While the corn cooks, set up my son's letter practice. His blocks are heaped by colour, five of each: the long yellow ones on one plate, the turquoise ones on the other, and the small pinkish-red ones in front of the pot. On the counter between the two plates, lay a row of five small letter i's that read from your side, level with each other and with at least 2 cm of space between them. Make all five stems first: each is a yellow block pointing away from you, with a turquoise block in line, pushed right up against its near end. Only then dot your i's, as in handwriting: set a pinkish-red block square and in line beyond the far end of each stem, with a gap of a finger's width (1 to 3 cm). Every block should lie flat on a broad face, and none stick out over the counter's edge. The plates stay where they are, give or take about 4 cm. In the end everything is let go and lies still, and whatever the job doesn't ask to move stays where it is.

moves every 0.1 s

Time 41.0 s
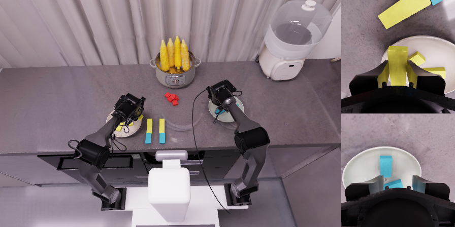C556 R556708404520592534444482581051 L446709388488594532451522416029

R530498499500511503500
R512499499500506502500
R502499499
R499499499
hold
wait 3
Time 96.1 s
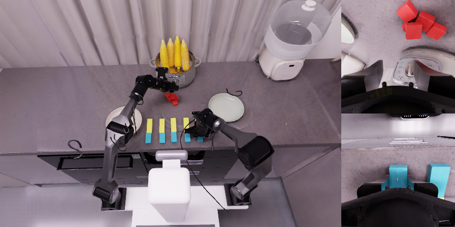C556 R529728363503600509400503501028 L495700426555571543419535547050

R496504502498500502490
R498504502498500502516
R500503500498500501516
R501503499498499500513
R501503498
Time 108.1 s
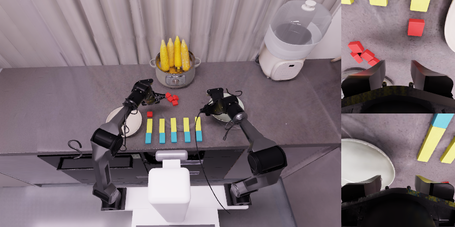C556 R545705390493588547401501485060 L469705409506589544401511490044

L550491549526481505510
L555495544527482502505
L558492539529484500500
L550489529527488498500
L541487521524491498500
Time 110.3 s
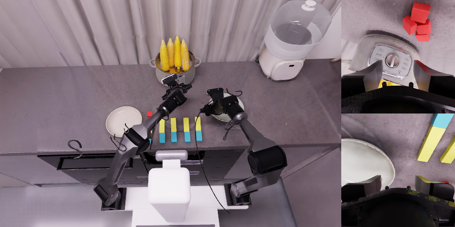C556 R545705390493588547401501485060 L499700424496565576408528472051

L492497507505500507500
L493498507504499507500
L494497506504499506500
L493496506504499506500
L493498506504499506500
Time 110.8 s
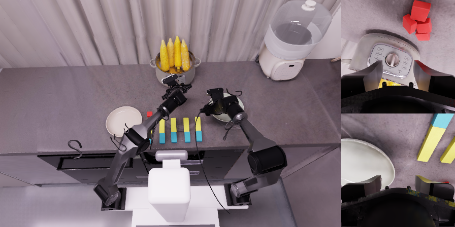C556 R545705390493588547401501485060 L499700425496564576408527472051

L493498505504499506500
L493498505504499506500
L493498505504500506500
L494511501500500508500
L494522498496500510500
L492540492491501514500
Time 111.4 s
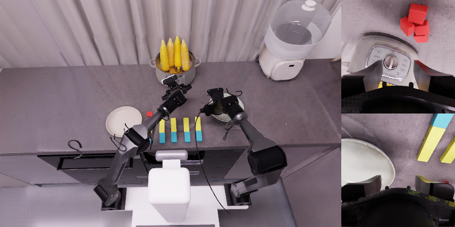C556 R545705390493588547401501485060 L499703424495566575408525471051

L490559486485501518500
L487563490486501521500
L484559496490500522500
L487543500495500517500
L490529502499500512500
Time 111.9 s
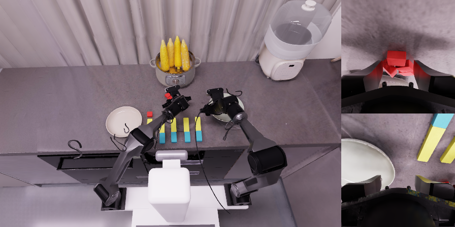C556 R545705390493588547401501485060 L497724420484577562405505469051

L491513502501500509460
L492505503502501508460
L493503503503501507463
L492503503503501507472
L492503503502500507472
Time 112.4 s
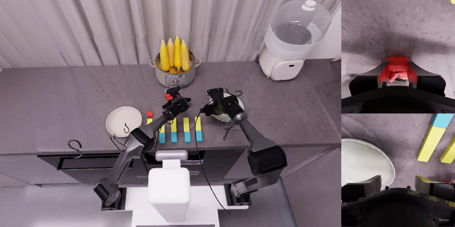C556 R545705390493588547401501485060 L496726420484576563405504470029

L492503502502500507472
L492503502502500507490
L492502502502500507490
L491493502502499507490
L491485501503499506490
L494470500505499502490
L498458499507500498490
L500454498508500496490
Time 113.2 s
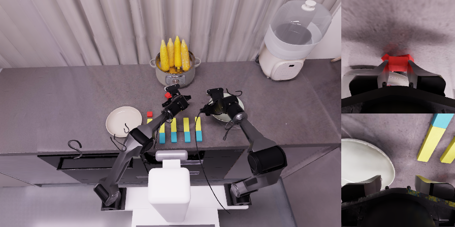C556 R545705390493588547401501485060 L497718420487575565405509470029

L501458498508500496490
L500475499506500499490
L498489500504500501490
L497498501502500503490
L496500502502500504490
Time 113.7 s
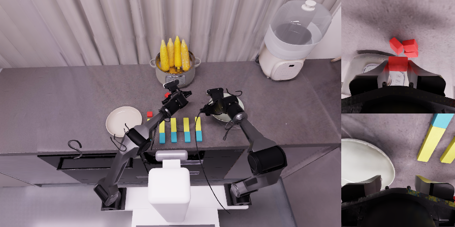C556 R545705390493588547401501485060 L498710419491573568406516470029

L496498502502500505490
L495498503503500505490
L495498503503500505490
L495498503503500505490
L495498503503500505490
L496498503503500505490
L495498503503500505490
L495498503503500505490
L496498503503500505490
L495498503503500505490
L495498503503500505490
L496498503503500505490
L495498503503500505490
L495498503503500505490
L495498503503500505490
L495498503503500505490
L495498503503500505490
L496498502502500504490
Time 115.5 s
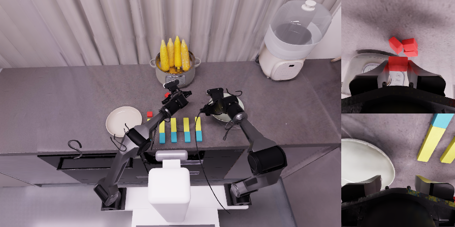C556 R545705390493588547401501485060 L498710420490572569406515471029

L497499501501500503490
hold
hold
R492498510501497500491 L488501493499506504490
R483495520502494501491 L478503486498511506490
R469494536503489501500 L466508473497517506490
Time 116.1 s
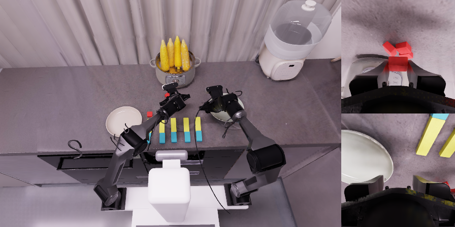C556 R543702395491586549402500482052 L494712415492574567403510478029

R457496545503485501500 L457511465496519506490
R449498549504483502500 L456524461495517505490
R445500549505482502500 L461536461494515504490
R443501547506482502500 L476546474494509503490
R441501546507481502500 L487549487495504503490
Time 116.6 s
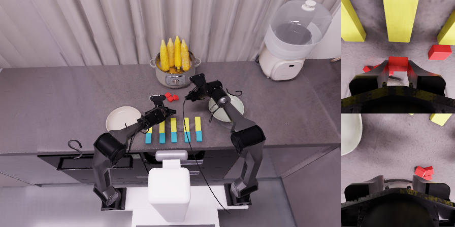C556 R522703416478583552408500461052 L478721400501578563400504497029

R438502542508481503500 L495541497497501502490
R436502539509480504500 L498534500497499501490
R434503534510480504500 L498527500497498501515
R433502530511479505500 L497521499496498501515
R441500521510482505500 L496519498496498501512
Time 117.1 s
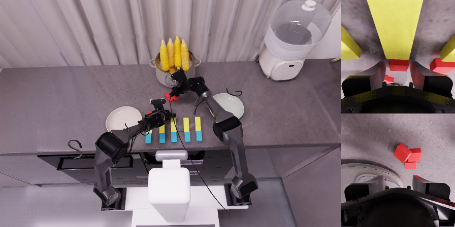C556 R500710431463577552420501440052 L479726400502577564400504499041

R450496514509485505500 L495519498496498501500
R469488505507490504500 L495504498496498501500
R483481500505495503500 L495490498496498501500
R491477497504497503500 L486470499496498501500
R494475496503498503500 L478451500498498501500
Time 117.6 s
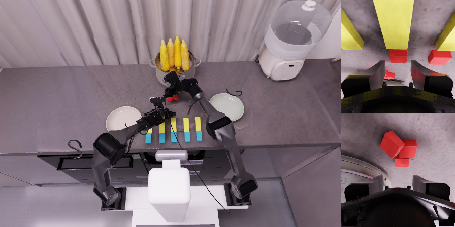C556 R488715436455574551427503431052 L477719400503577564400504500042

R494476495503498503500 L456456495494499503500
R494477495503499503500 L439468489489501506500
R495477495503499503500 L431482479485505506518
R494477495503499503500 L431489471483508505518
R495477495503499503500 L447495469484511502509
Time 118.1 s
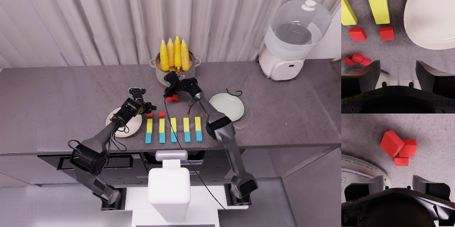C556 R488715436455574550428503431052 L452701394500583556400497505059

R495477495503499503500 L461499470486512499500
R495477496503499503500 L483505481490508498500
R495477496503499503500 L498511490492505497500
R495477496503499503500 L506514497494501497500
R495477496503499503500 L506516500494500497500
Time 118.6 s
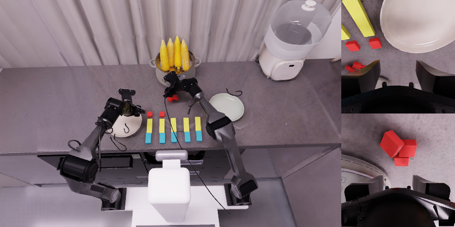C556 R488715436455574550428503431052 L443698387504586550401496514059

R495477496503499503500 L507515501495499496500
R495477496503499503500 L506515501495499496500
R495477496503499503500 L507515501495499496500
R495478496503499503500 L507514501495500496500
R496481496502499503500 L507514501495500496500
R497486497 L507514501495499496500
